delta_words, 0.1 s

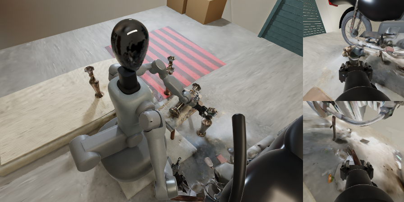R 272 1377 240, 59 67 -46, -32 -33 -89, 57. L 520 1176 769, 79 51 -34, -40 0 -92, 51. Camera 1479, 0 78 63, 100 0 0

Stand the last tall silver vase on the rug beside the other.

R right 0 open 1 L right 1 up 5 tipaway 0 close 42
